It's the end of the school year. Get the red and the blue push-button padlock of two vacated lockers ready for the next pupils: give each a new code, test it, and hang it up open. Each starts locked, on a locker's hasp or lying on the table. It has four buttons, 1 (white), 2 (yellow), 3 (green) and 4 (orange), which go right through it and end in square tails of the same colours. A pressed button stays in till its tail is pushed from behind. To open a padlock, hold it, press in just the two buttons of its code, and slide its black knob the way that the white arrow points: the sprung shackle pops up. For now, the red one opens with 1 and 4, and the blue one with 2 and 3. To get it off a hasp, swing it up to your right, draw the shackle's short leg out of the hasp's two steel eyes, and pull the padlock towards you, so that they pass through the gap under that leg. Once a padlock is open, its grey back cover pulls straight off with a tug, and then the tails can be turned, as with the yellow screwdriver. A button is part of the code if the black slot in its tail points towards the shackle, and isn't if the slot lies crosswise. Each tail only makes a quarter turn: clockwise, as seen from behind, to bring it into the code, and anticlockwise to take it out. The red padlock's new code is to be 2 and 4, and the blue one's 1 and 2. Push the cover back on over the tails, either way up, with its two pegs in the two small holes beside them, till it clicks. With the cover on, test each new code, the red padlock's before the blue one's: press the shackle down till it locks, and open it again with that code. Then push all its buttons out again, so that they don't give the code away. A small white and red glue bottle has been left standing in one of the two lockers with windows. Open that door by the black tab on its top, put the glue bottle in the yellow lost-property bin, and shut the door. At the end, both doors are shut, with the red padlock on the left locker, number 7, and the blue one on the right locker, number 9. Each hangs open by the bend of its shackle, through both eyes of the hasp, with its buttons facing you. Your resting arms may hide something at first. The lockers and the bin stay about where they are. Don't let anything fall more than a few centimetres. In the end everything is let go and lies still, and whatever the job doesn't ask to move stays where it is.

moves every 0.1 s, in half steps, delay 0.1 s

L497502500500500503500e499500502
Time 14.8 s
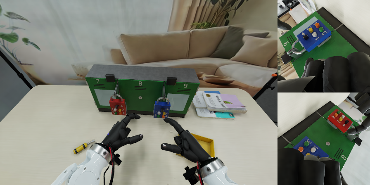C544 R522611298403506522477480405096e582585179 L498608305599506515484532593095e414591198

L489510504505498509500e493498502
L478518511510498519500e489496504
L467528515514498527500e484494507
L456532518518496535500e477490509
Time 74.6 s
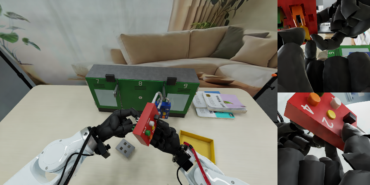C544 R509579299479407530585468459022e600577218 L498577297583447483545547576007e404587208

R507506495480504518490 L508500499525486492497
R507504495480504518490 L508500499526486490497
R507504495479502516490 L508500499526488490497
R505504494479502516490 L508500499526488493497
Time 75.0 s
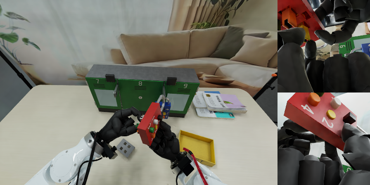C544 R511580299491411544588472461022e600578215 L500577296582445481539528587007e410590205

R505502494480502518490 L510500500526488493497
R504500495488500511490 L506500499515494494515
L502500501504498498515
R497496497 L499500502502500501508
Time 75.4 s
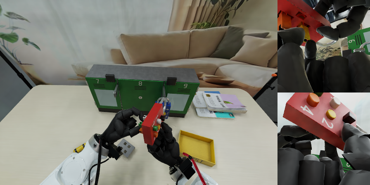C544 R512581298500416554589476463022e600578212 L501577296581445478535514593011e415592205

L499498502
hold
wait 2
L491500505
L484504507
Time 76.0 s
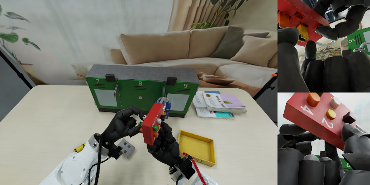C544 R512581298500416554590476463022e600578212 L501576296581445477535514593016e415592206

L481506510
L484504510
L485504509
L485504509
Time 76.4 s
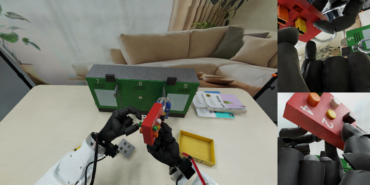C544 R512581298500416554590476463022e599578212 L498577298581445477535514593016e413591206

L485504509
L489502507
L495502503
hold
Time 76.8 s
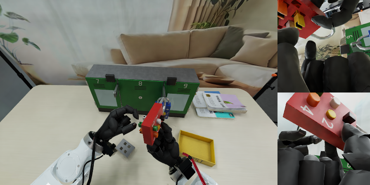C544 R512581298500416554590476463022e599578212 L496578299581445477535514593016e413591207

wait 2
L501510496508502512505
L506518489515506526505
L506524489519508531506
L506524489520510529505
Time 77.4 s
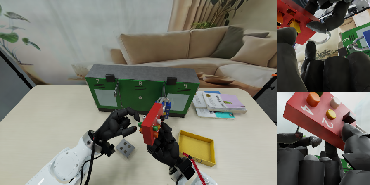C544 R512581298500416554590476463022e599578212 L497581297586458471536511592020e410590208

L507528488520510529506
L509534489519508531505
L507536488519508531507
L507536488520508529505
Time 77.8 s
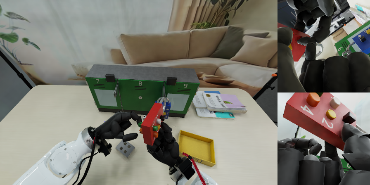C544 R512581298500416554590476463022e599578212 L498588295591483461540507591027e407588212

L507538488518508528506
L506540489517508530505
L505542491519508531507
L504542493519508531505
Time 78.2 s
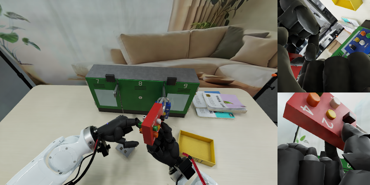C544 R512581298500416554590476463022e599578212 L499597293589509456544504590034e404586214

L501542493517508530506
L499544494519506531505
L498544499519506531507
L498542499518508528505
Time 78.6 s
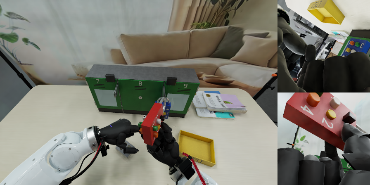C544 R512581298500416554590476463022e599578212 L498606292582536455548502588042e403585216

L494542501520506529506
L493544502519506531505
L491540505517506530507
L489540507519506531505
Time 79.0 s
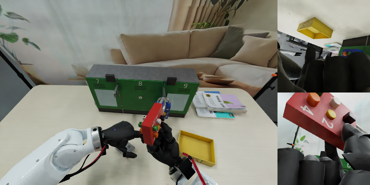C544 R512581298500416554590476463022e599578212 L497616293569559458551501586049e402584219

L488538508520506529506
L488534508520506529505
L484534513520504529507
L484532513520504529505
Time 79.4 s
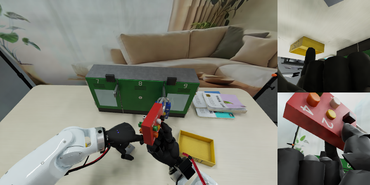C544 R512581298500416554590476463022e599578212 L493624295551579466554501584056e401583221

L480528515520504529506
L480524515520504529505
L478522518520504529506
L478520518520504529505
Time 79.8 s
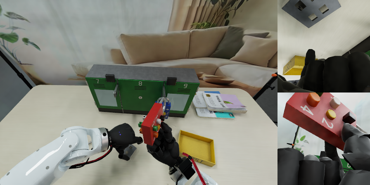C544 R512581298500416554590476463022e599578212 L488631299531592478556501583063e400582223

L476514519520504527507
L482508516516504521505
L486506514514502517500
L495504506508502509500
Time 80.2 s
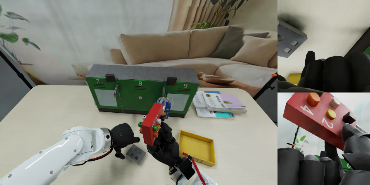C544 R512581298500416554590476463022e599578212 L483634303513599490558501582070e400581225

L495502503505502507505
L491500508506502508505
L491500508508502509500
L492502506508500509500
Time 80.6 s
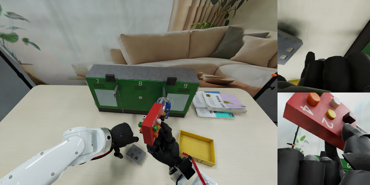C544 R512581298500416554590476463022e599578212 L481634304508600494558501581073e399580225

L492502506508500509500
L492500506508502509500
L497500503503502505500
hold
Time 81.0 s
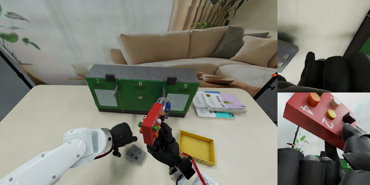C544 R512581298500416554590476463022e599578212 L479634306500600500559500581074e399580226

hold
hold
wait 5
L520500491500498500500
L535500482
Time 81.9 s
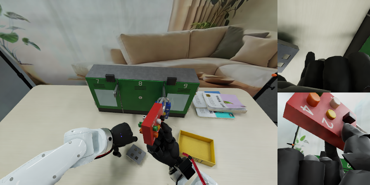C544 R512581298500416554590476463022e599578212 L480635306499600500559500581074e400580226

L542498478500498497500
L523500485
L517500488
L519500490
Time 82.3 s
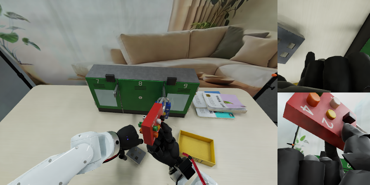C544 R512581298500416554590476463022e599578212 L486634303500600500558500582074e403583226

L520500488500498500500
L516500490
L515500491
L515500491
